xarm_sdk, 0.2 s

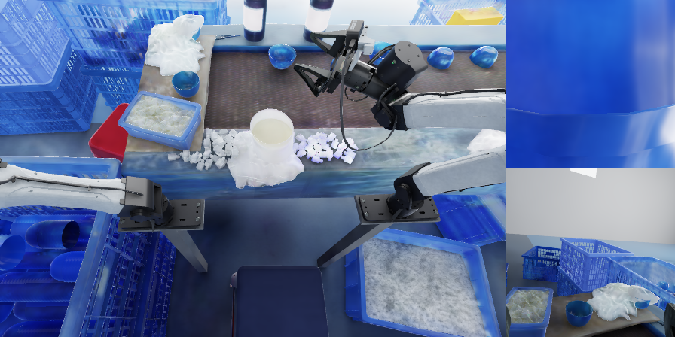R 262 -47 287, 42 89 18, 88 -44 15, 97. L -63 804 -52, 2 9 -100, 100 -4 1, 86. Camera -245 108 665, 49 -5 -87, -4 -100 3
right.set_servo_cartesian([261.8, -47.3, 287.2, 38.8, -76.5, -154.7])
right.set_gripper_position(840)
left.set_servo_cartesian([-63.2, 803.5, -52.3, 179.3, -5.2, 87.7])
left.set_gripper_position(748)

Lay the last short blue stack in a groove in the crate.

right.set_servo_cartesian([261.8, -47.3, 287.0, 38.8, -76.6, -154.7])
right.set_gripper_position(850)
left.set_servo_cartesian([-76.6, 800.9, -102.0, 179.8, -1.3, 88.2])
left.set_gripper_position(626)
